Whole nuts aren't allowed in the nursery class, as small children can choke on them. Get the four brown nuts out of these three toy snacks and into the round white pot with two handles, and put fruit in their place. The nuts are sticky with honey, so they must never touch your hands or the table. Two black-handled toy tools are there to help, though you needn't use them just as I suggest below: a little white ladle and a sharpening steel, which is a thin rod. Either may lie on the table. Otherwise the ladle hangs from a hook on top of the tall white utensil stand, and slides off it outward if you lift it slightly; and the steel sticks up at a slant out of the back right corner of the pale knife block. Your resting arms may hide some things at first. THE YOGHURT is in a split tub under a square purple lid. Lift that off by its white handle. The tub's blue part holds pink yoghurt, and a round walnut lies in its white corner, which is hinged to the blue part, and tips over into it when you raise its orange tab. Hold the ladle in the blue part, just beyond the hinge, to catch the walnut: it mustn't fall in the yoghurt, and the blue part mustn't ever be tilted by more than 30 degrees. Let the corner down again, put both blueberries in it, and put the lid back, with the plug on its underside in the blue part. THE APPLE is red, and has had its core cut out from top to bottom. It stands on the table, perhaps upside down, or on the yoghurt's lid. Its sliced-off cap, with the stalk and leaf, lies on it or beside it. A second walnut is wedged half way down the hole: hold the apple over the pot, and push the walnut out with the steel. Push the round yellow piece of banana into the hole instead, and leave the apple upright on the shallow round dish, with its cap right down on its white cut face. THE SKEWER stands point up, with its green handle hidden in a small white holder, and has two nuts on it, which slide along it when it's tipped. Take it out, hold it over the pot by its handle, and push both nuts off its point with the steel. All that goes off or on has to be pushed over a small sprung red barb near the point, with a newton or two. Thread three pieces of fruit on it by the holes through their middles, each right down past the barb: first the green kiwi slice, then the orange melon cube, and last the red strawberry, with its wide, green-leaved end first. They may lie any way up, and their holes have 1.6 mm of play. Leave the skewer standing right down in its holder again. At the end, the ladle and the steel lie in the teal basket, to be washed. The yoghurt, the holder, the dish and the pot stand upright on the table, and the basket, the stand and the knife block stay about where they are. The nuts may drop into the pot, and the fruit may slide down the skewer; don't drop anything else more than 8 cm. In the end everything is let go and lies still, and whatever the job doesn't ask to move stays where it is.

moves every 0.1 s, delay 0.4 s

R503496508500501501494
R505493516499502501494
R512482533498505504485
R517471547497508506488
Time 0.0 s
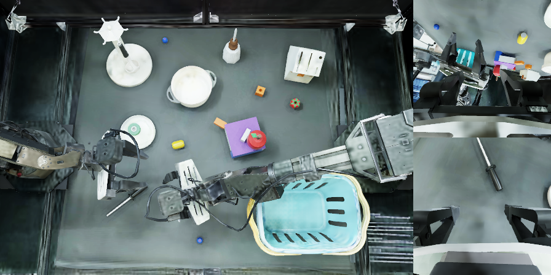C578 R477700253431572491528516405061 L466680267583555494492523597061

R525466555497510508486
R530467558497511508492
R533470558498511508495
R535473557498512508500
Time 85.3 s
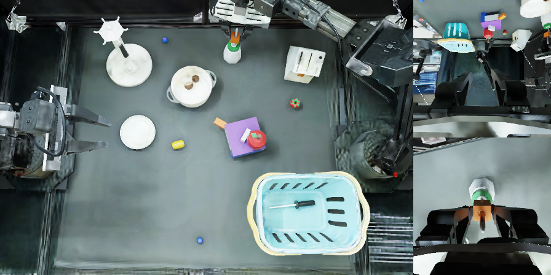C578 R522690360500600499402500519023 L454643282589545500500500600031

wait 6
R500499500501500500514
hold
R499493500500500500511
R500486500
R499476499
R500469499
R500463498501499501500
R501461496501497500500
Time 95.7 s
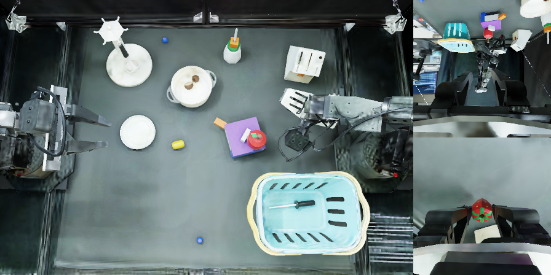C578 R566703315494596529588519456026 L454643282589545500500500600031

R490500493489528526490
R482500501489528526490
R474500508489528526490
R469499515489529526490
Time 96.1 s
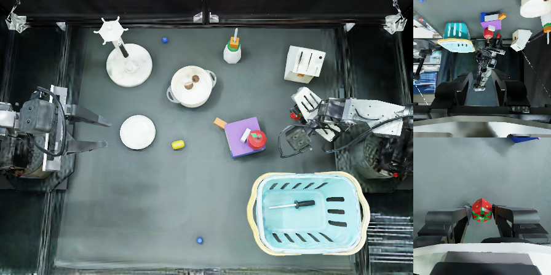C578 R565704310471593523561536429026 L454643282589545500500500600031

R467500518488529526490
R468499521488528526490
R470498523488527526490
R475497522489523524490
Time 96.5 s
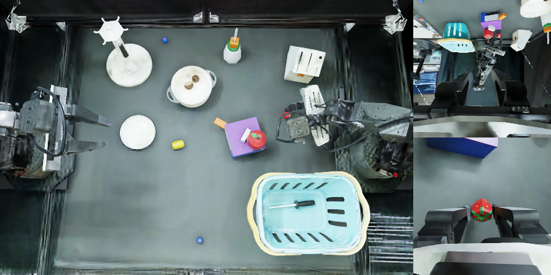C578 R558704310450583524522539411026 L454643282589545500500500600031

R479495521490520523490
R483495518492517519490
R487495516493514516490
R490499514494511514490
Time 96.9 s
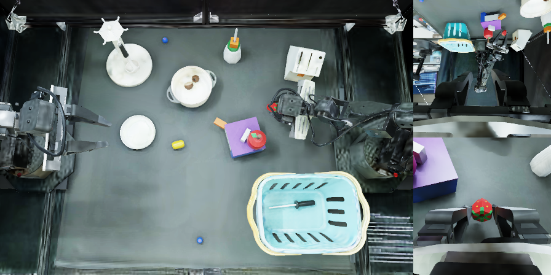C578 R548703316436570531481525405026 L454643282589545500500500600031

R490501513495510513490
R493510511497507509490
R495518508498505506490
R497520505499503504490
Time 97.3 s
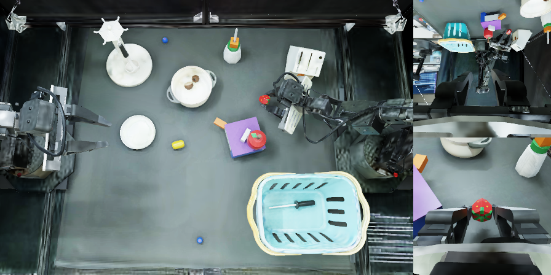C578 R542703321429559538459509409026 L454643282589545500500500600031

R499519504499503503490
R500513503
R500507503
R500503502
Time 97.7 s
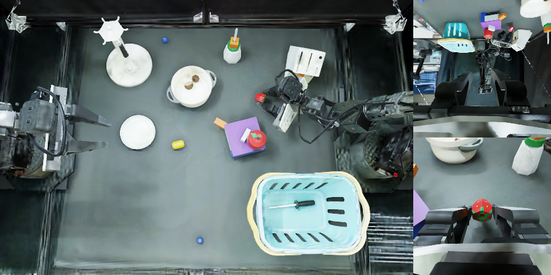C578 R540707323426554540453502412026 L454643282589545500500500600031

R500500502
R500500502
R499499502
R500499502
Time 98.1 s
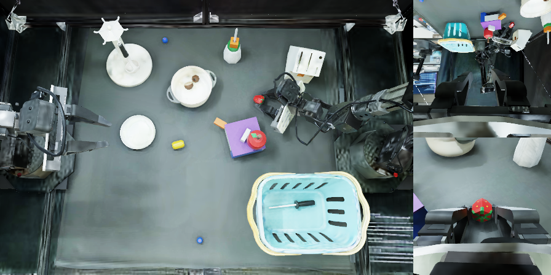C578 R540711323426554541452501412026 L454643282589545500500500600031

R500499502
hold
hold
hold
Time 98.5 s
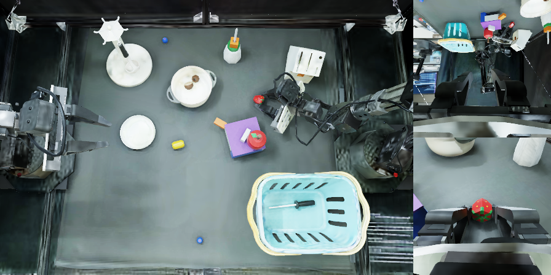C578 R540712323426553541452500412026 L454643282589545500500500600031

hold
hold
hold
hold
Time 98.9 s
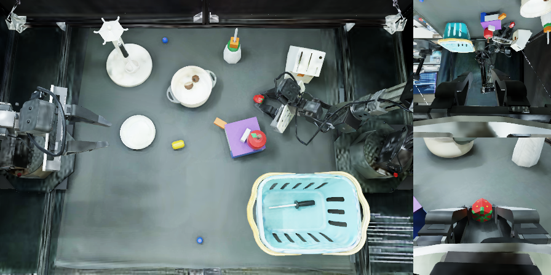C578 R540711324426553541451500413026 L454643282589545500500500600031

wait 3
R499500500501499500514
R499499500
R500493500500500500515
R500487501500500500505
R499476500
R499468501
R497462501499500498500
R496459503499500496500
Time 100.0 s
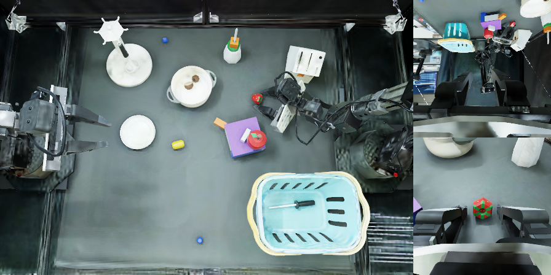C578 R540711324426553541451500413040 L454643282589545500500500600031

R494464505496500491506
R493471506493499486506
R492485509488499478500
R493497512485499472500
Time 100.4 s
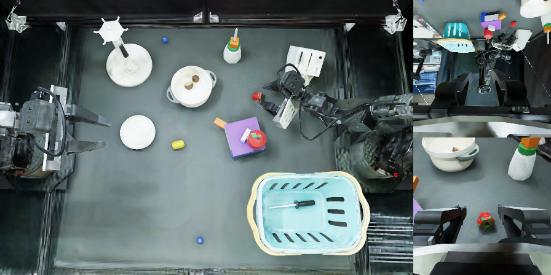C578 R540700324427554541451500413042 L454643282589545500500500600031

R497502511483500469500
R501503510482500467500
R507497507481499466500
R512490506481500466500
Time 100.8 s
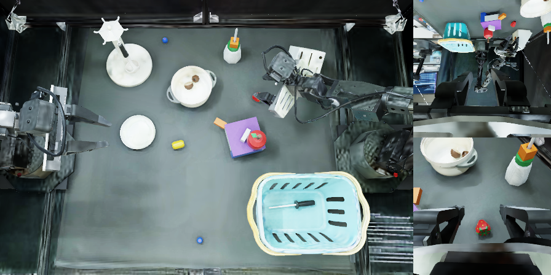C578 R538693327440572535451501413047 L454643282589545500500500600031

R516484504481500468500
R518482502481500469500
R515496501484499476500
R512510500488499481500
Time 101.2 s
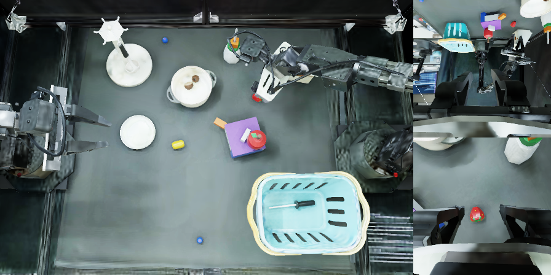C578 R539694330475596516451501413047 L454643282589545500500500600031

R508518499493499489500
R504519499496499494500
R501511501
R501504501
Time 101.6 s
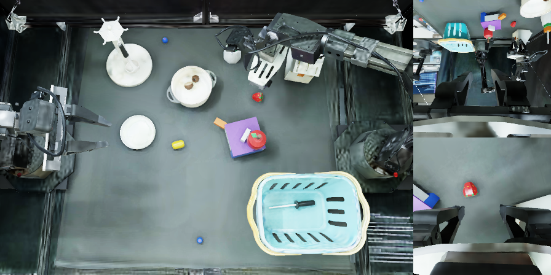C578 R544692331510599495450500413047 L454643282589545500500500600031

hold
R501497500
R501497500
R501497500
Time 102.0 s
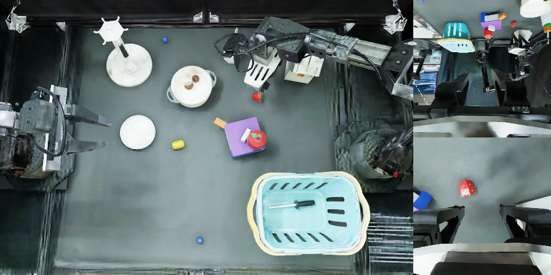C578 R546698331518598490450500413047 L454643282589545500500500600031

R501497500
R501498500
R500497500
R499497500
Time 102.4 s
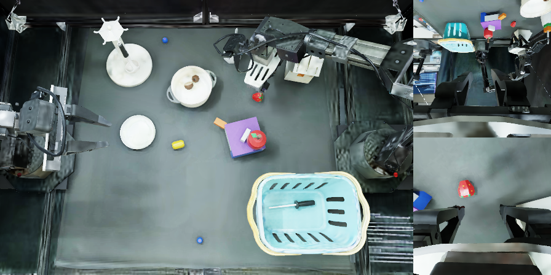C578 R546699331518598490451500413047 L454643282589545500500500600031

R500498500
hold
hold
hold
hold
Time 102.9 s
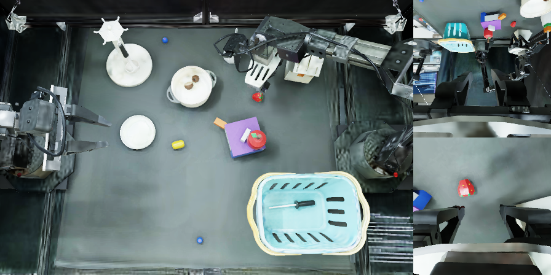C578 R546698331518598490451500413047 L454643282589545500500500600031

R497502497500497498500
R495504494499493497500
R491509488498487495500
R487513483497484494500
R487517484497486494500
R489519488498489496500
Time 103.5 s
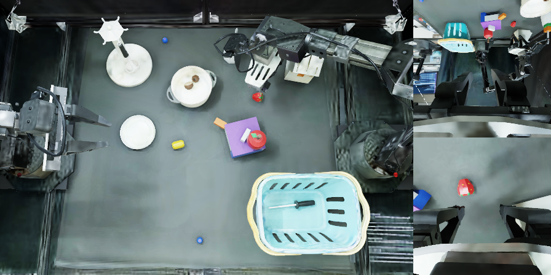C578 R546698331519598490452500412047 L454643282589545500500500600031

R493520494499494497500
R496520497499497498500
R497518498
R497513499
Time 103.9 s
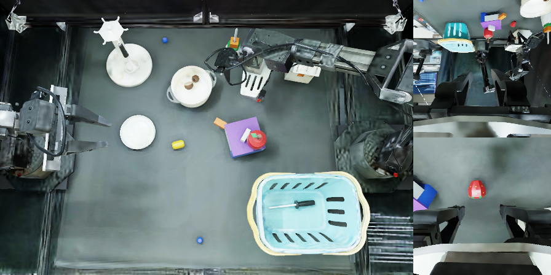C578 R543701326526596491467500406047 L454643282589545500500500600031

R499512498
R499512498
R500513497
R501514496
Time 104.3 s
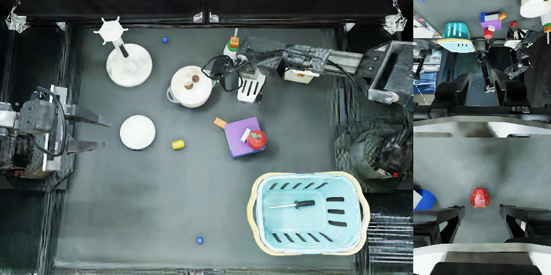C578 R542706326527596491470500405047 L454643282589545500500500600031

R501513497
R502513496
R502510496
R502508496
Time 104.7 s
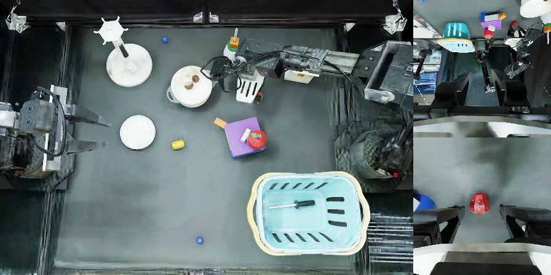C578 R541708326527596492470500405047 L454643282589545500500500600031

R502507497
R502507496
R502506496
R502506496
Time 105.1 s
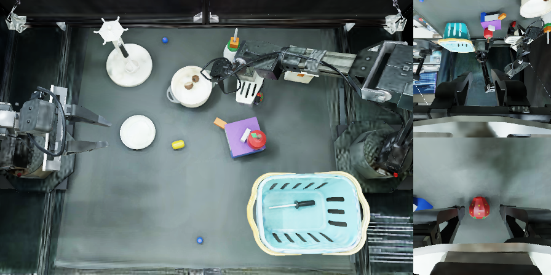C578 R541710326527596492470500405047 L454643282589545500500500600031

R501504497
R500503498
R500502498500500500460
R500500499501500500460
R500500500500500500466
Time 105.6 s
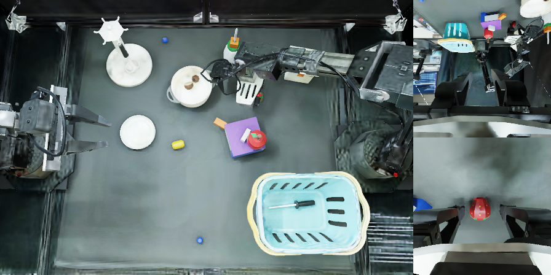C578 R542711326528596491470500404047 L454643282589545500500500600031

R500499500500500500471
R501500500500500500471
R500499501500500500471
hold
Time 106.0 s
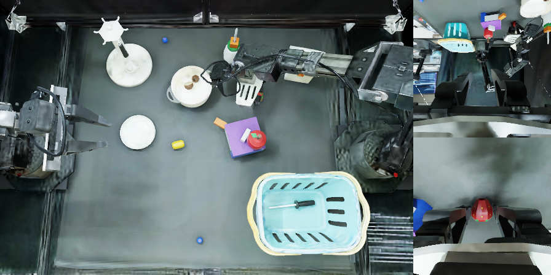C578 R542712325528596491471500404029 L454643282589545500500500600031

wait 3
R499494500 L509498501500500502500
R500489500 L517494502500499504500
R499476501 L536489504501499507500
R496464502 L551488507502499510500
R492455503502500505490 L563493509501499512500
R490453505503500507490 L568498511501499512500
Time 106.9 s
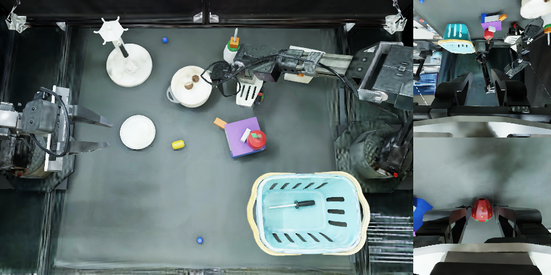C578 R542712325529595491471500404029 L455643281589546500500500600031

R482459508505501513490 L568506512501499511500
R475465511507501518490 L567510514501499511500
R462481517510502526490 L564517514501499510500
R453493523512503532490 L562521515500500509500
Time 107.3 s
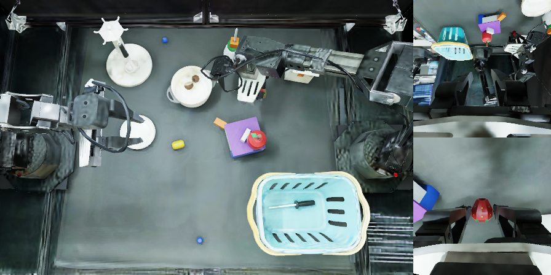C578 R542702325528595491471500404029 L474642284581559501499499600031

R451501527514504535490 L558527516500500508500
R452501528515505536490 L555529517500499508500
R455493530516506536490 L550532517500499507500
R458486531517507536490 L545532515500500507500
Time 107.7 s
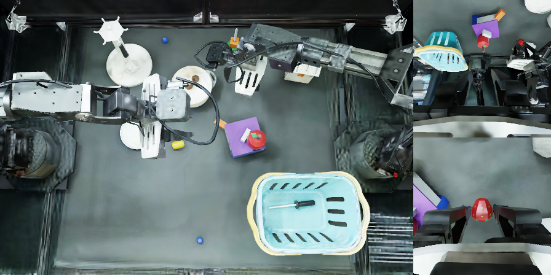C578 R532693328506600499469501405029 L497650288570571502499498600031

R465476534518508536490 L533522513499500504500
R470469535518509536490 L523512510500500502500
R481461536519511535490 L512497506
R488456536520512534490 L505488503
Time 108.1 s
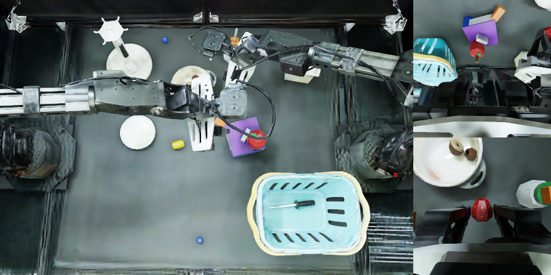C578 R516695336466593516463502407029 L516666294560580501499499600031

R498449534521513533490 L503482503500500496500
R506445532521514533490 L501483503500500496500
R518442530522515532490 L501482503500500496500
R526441527523515531490 L501484502501500497500
